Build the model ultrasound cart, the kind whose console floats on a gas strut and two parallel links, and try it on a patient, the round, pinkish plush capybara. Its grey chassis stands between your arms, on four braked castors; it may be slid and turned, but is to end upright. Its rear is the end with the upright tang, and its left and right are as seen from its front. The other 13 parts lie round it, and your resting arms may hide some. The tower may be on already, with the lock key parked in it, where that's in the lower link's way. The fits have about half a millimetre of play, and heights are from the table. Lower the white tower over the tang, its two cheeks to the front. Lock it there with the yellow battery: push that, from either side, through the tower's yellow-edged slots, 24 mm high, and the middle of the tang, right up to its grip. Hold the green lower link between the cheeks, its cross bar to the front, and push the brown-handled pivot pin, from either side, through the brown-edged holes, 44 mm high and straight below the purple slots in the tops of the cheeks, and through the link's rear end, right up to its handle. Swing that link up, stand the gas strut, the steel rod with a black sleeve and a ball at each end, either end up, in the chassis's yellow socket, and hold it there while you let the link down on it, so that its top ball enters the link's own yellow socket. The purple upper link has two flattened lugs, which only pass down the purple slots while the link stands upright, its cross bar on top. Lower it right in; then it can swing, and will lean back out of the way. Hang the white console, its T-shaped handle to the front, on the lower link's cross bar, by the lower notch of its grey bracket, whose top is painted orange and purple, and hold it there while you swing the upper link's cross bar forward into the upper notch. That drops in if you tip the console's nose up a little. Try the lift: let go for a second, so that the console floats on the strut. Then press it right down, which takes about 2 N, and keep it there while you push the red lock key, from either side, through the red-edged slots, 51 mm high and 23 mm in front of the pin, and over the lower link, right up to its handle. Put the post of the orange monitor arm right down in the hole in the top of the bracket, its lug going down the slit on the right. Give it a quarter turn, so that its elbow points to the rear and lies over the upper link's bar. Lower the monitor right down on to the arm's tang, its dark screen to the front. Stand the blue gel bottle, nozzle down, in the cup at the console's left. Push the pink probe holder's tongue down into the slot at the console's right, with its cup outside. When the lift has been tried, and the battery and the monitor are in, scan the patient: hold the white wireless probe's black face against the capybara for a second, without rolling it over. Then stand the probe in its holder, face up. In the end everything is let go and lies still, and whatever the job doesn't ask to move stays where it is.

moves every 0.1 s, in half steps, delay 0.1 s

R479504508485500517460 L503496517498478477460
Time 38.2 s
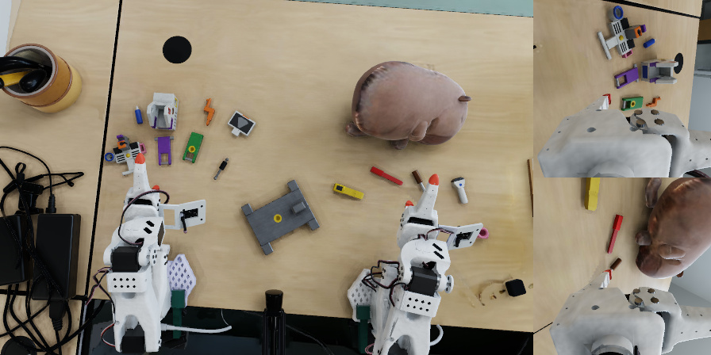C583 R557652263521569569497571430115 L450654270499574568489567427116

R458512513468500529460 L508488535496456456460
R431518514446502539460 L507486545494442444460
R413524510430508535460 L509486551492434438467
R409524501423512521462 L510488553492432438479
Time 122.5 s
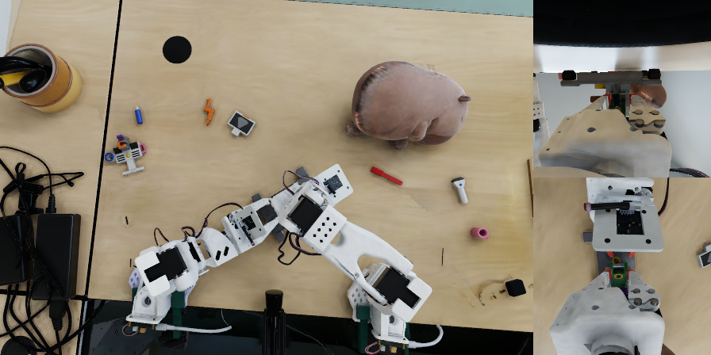C583 R504650259495600508549510413019 L502659260586525545546501411021

L507496494
L509496495
L505498498
hold
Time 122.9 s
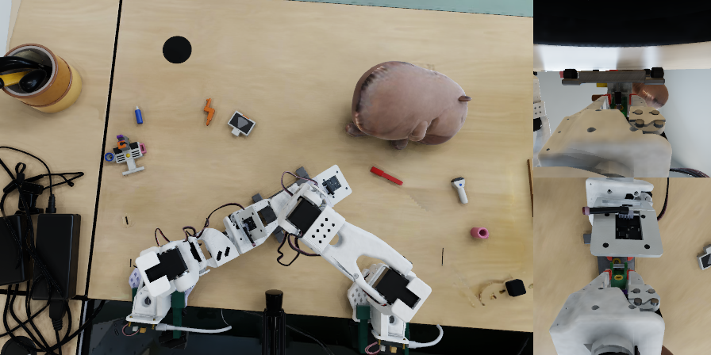C583 R504650259495600508549509414019 L503659259587523544545501411021

hold
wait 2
L506498507502498496500
L509500513503496493500
L511500514503496493500
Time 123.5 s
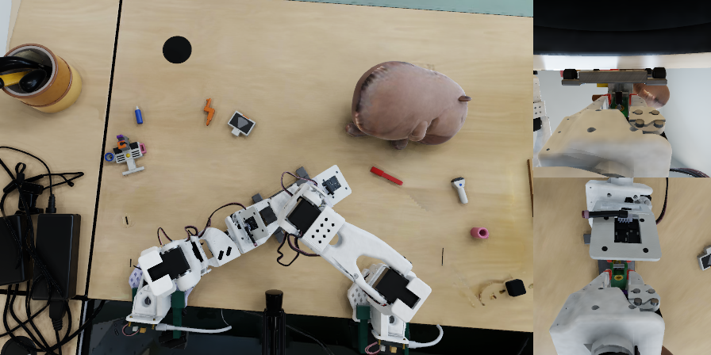C583 R504650259495600508549509414019 L504659260587521544545501410021

L510502511503498493500
L507500508503498495500
L498502508500496500500
L490502511499494502500
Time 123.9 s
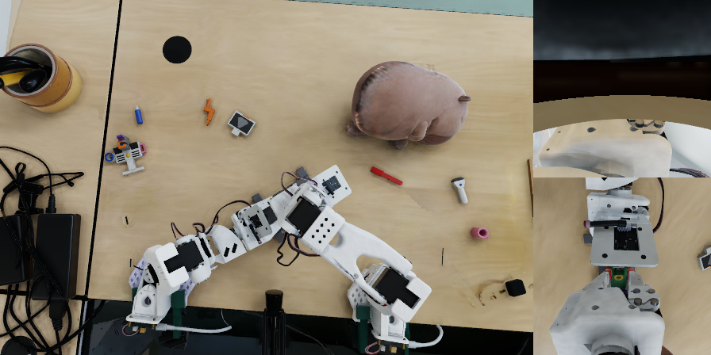C583 R504650259495600508549509414019 L506659261588517544545501410021

L492502507499496502487
L493502506499496502487
L495500506500496500492
L496500503
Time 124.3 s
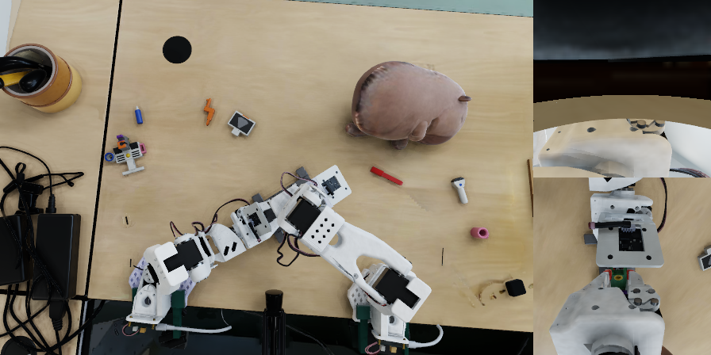C583 R504650259495600508550509414019 L506659262587517546546501411009

L496500503
L496502503
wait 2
L501500503
L505498503
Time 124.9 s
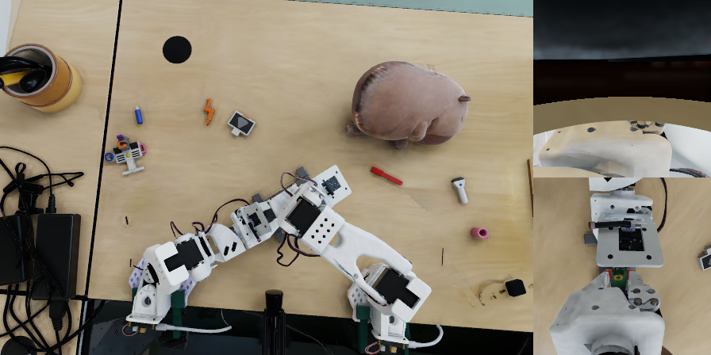C583 R504650259495600508550509414019 L506659262587517546546501411009

L505498504
L503502504
L504502502
L505500503
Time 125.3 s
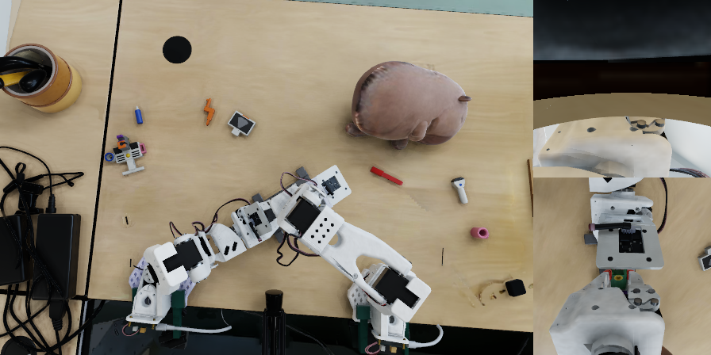C583 R504650259495600507550509414019 L506659262587517546546501411009

L505498503
L505498504
L503498504
L504498502
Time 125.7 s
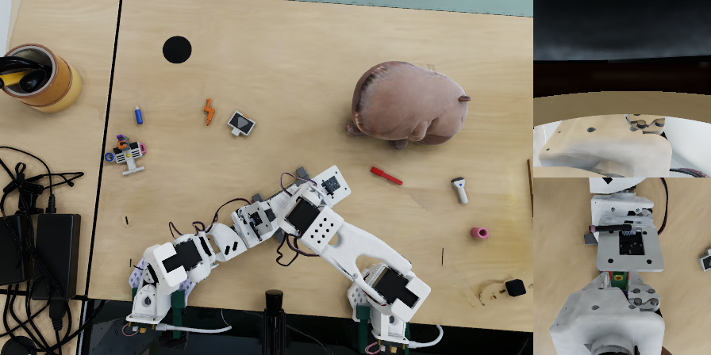C583 R504650259495600507550509414019 L506659262587517546546501411009

L504500502
L504500502
hold
hold
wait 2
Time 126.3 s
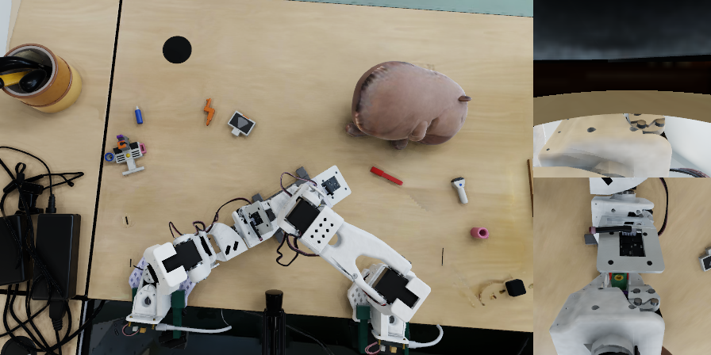C583 R504650259495600507550508414019 L506659262587517546546501411009

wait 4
L498498499
L496498498
L498498495499502497511
L502500487498504499511
L500500491498504499509
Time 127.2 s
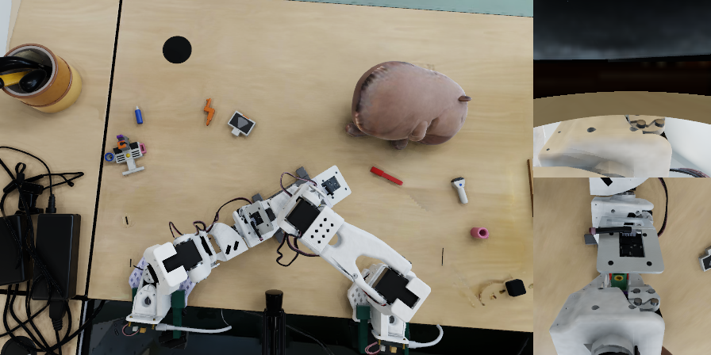C583 R504650259495600507550509414019 L506659262587517546546501411017

L498500495
L486496487497502507500
L473496478494504517500
L463484485492500525500
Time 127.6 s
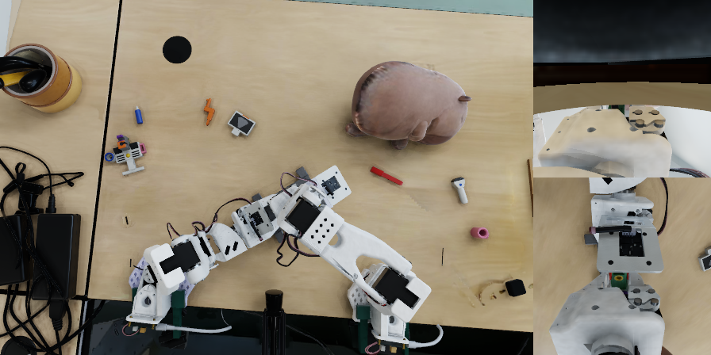C583 R504650259495600507550509414019 L504658261587522545546501411020

L460480496490494531500
R503492504 L443478517490482531500
R503494504 L440486518490480526500
R506490505 L414488532485464533500
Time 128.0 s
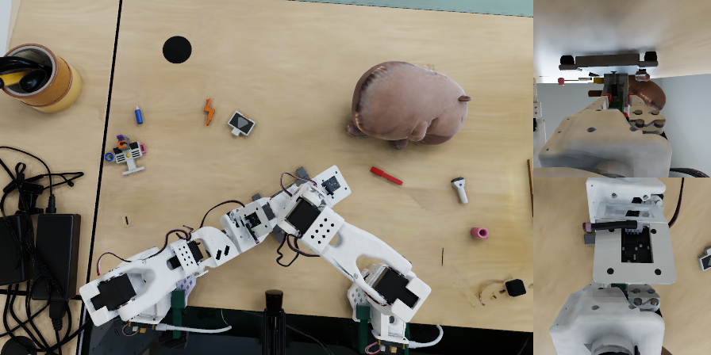C583 R504650259494600508550510414019 L499655261580538546549503413020

R507484503 L382500543477444534508
R505478503502500501500 L353512552472424531508
R511456505510502511500 L338520556468408525506
R516436508517504519500 L339524559469400519500
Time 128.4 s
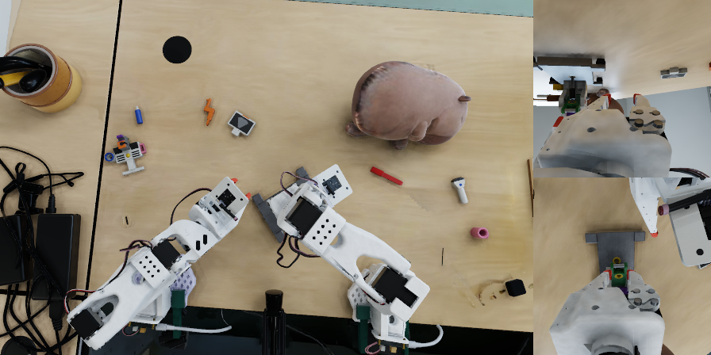C583 R505646259494599508550510414019 L476656270546561565580504440027

R537432515534510532481 L367518537480412506500
R555440519547516540481 L376520519479418501500
R561464516551518537490 L380520516478420500500
R559486510550518530500 L386520521479426497500
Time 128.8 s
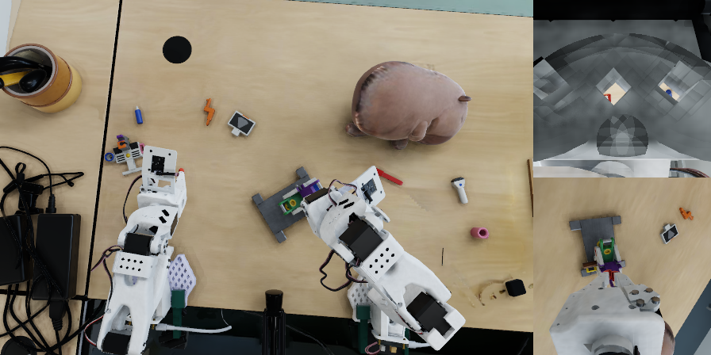C583 R513634262470587539533547418000 L449659276501572569600502497028

R560516509553518528500 L406516517484442497500
R564536506559520526500 L423514508485454495500
R540544510541514515500 L461506503493476497500
R516540517527506508500 L488504501500492500500
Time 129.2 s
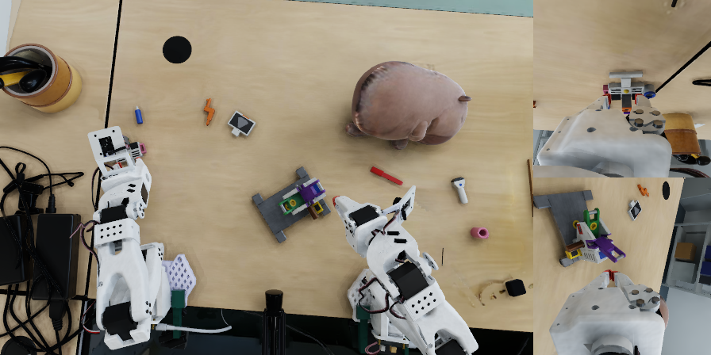C583 R523639264462561569513578439000 L434661279482579559596501528028

R491528524512498503500
R475512530506494501500 L500504496
R482508518 L499506493
R497502505 L500506496
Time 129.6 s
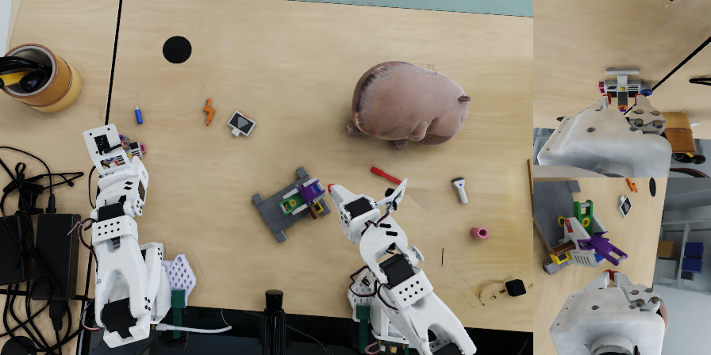C583 R521643269461557572511581442000 L434660279482578560596501528028

L499504497
hold
hold
hold
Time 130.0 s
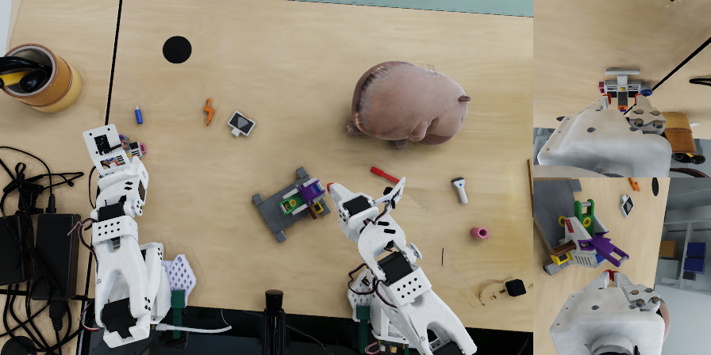C583 R521643269461557572512581442000 L434661279482578560596501528028

hold
hold
L501512498497502501500
L504522497
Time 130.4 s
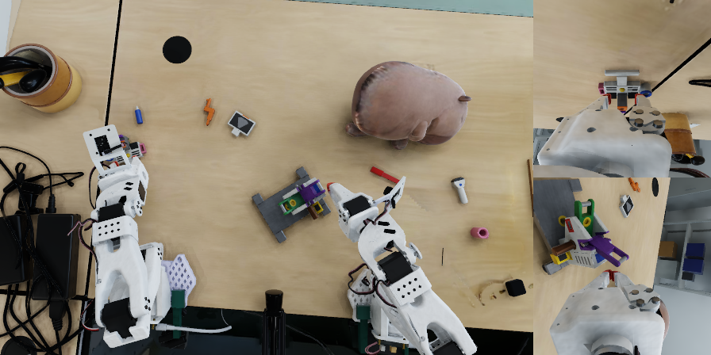C583 R521643269461557572512581443000 L434661279481577561596501529028

L504526495496504500500
L504522497496504500500
L504520497
L505516498
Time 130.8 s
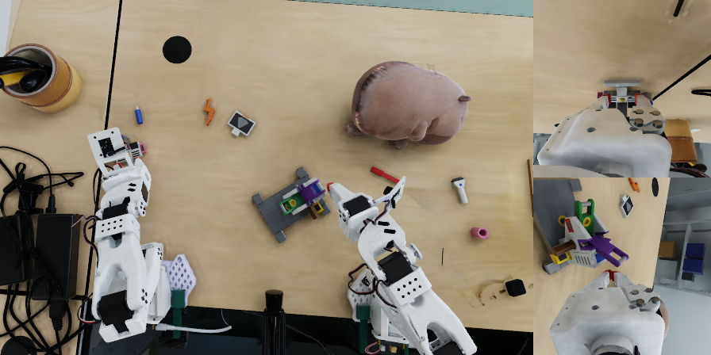C583 R521643269461557572512581443000 L434665279482578560596501529028

L499510497497502501500
L493504497498498504500
L491504496
L491504496
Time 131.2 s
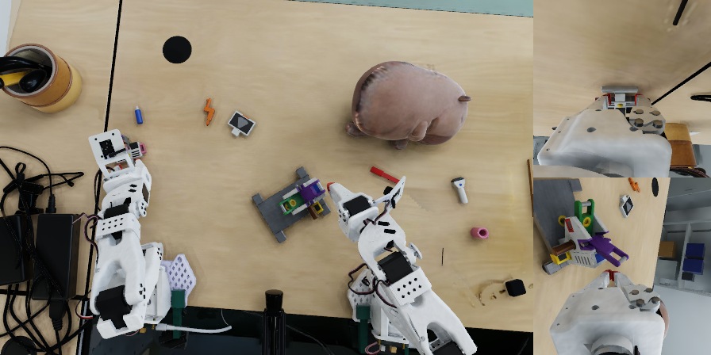C583 R521643269461557572512581443000 L433666278480578560595501530028

L496504498497500501479
L501504498497502501479
L501502498497502501487
hold
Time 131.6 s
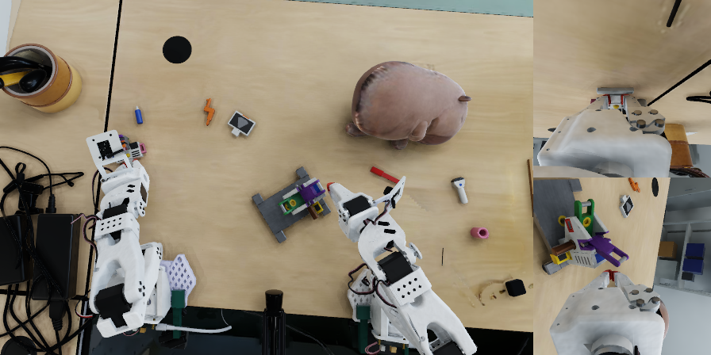C583 R521643269461557572512581443000 L432667278480578559595502531012

hold
hold
hold
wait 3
L517468506500510500490
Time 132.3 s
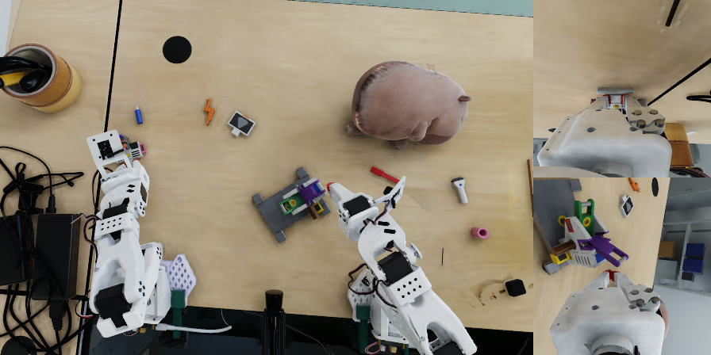C583 R521643269461557572512581443000 L432667278479578559595502530012

L533434514502520501490
L574426517500544500490
L608428520498562499490
L624446504492570498490
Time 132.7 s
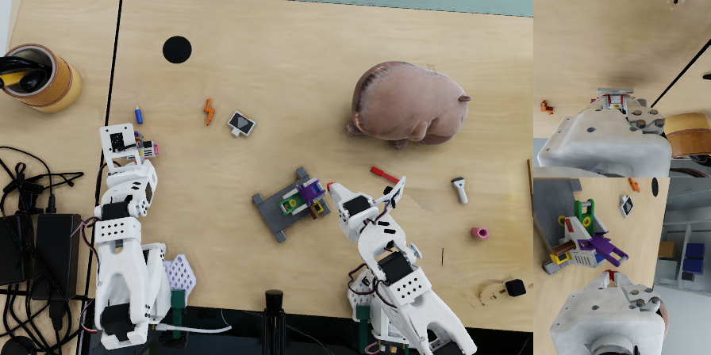C583 R521643269461557572512581443000 L446657278496584554600503504012

L626452496491570500490
L623458474488572501490
L618460457490572502490
L609464439492572503490
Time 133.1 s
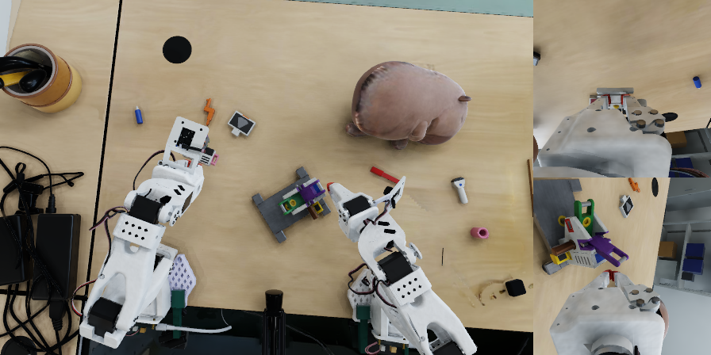C583 R521643269461557572512581443000 L471648274521588542588502453012

L603468427492572503490
L583478429494562504490
L565486433496554505490
L544492450497538501490
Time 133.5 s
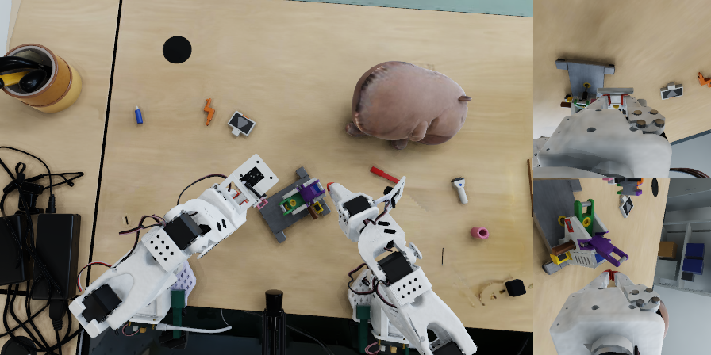C583 R521643269461557572512581443000 L488644260532592524558501418012

L530496465498524499490
L519504478498512499490
L515510487498506499490
L510506494
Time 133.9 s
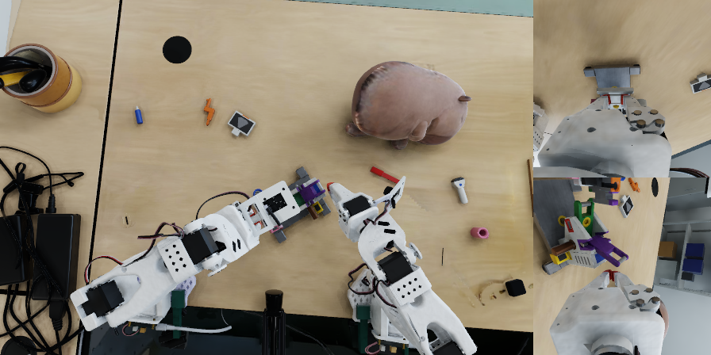C583 R521643269461557572512581443000 L492645255535592519548500412012

L504502495
L504500497
L504500495
L504500495
L504498497
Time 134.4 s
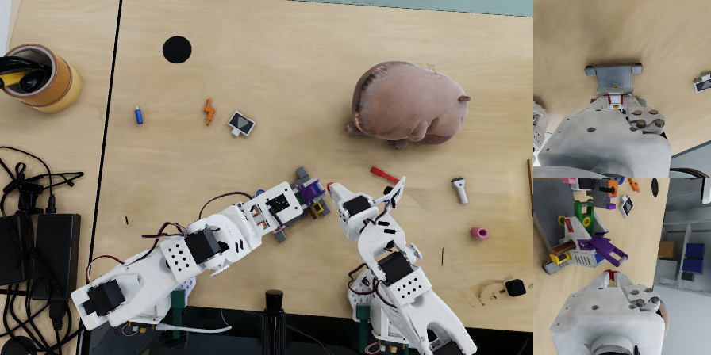C583 R521643269461557572512581443000 L492645255534592518547500412012

hold
hold
L502506496
L502508496
L501510498
